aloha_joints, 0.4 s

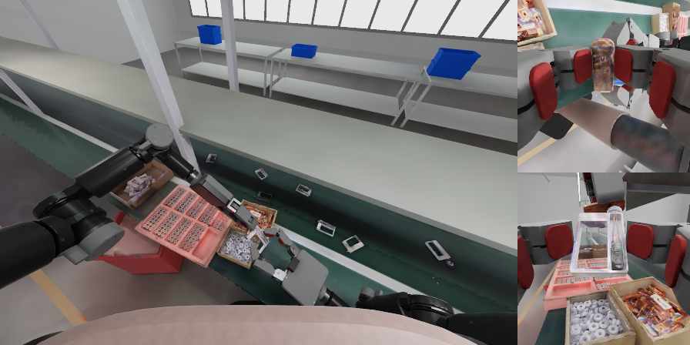R joints -87 97 -158 0 -164 -92 -2, 349 1 237, 60 78 16, 79 -61 -3, 33. L joints -143 -98 130 -48 -72 83 1, 383 22 266, -25 -67 -70, -50 -53 69, 21. Torso joints 205. Base. Camera 80 2 881, 69 -1 -73, 0 -100 1
[-2.492, -1.704, 2.276, -0.836, -1.249, 1.457, 0.012, 0.20, -1.517, 1.689, -2.761, 0.007, -2.868, -1.600, -0.034, 0.31, 0.205, 0.000, 0.000, 0.000]

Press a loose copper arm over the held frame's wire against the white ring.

[-2.495, -1.706, 2.275, -0.820, -1.247, 1.453, 0.017, 0.20, -1.517, 1.689, -2.761, 0.007, -2.868, -1.598, -0.034, 0.22, 0.205, 0.000, 0.000, 0.000]
